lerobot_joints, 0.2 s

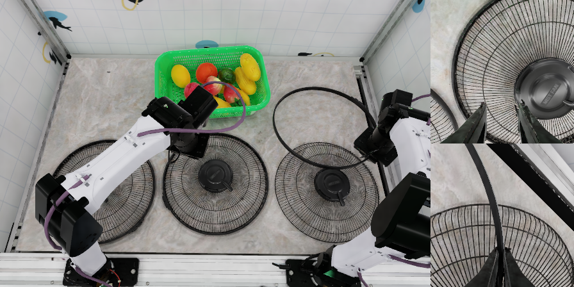R joints -19 102 79 -61 11 27, 316 -458 91, 3 -22 -97, -74 -66 13, 4. L joints -40 107 99 -71 -2 -23, 306 58 151, 17 -9 -98, -28 -96 4, 26. Camera -1 -5 857, 42 0 -91, 1 -100 0
{"right_j1.pos": -18.8, "right_j2.pos": 102.4, "right_j3.pos": 78.9, "right_j4.pos": -60.7, "right_j5.pos": 11.2, "right_j6.pos": 26.5, "right_grip.pos": 4, "left_j1.pos": -40.2, "left_j2.pos": 107.5, "left_j3.pos": 98.8, "left_j4.pos": -71.1, "left_j5.pos": -1.9, "left_j6.pos": -23.4, "left_grip.pos": 28}

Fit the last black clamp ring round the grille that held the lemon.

{"right_j1.pos": -25.1, "right_j2.pos": 90.7, "right_j3.pos": 73.2, "right_j4.pos": -66.3, "right_j5.pos": 9.2, "right_j6.pos": 15.6, "right_grip.pos": 0, "left_j1.pos": -51.1, "left_j2.pos": 114.6, "left_j3.pos": 110.3, "left_j4.pos": -73.9, "left_j5.pos": -8.7, "left_j6.pos": -36.2, "left_grip.pos": 38}
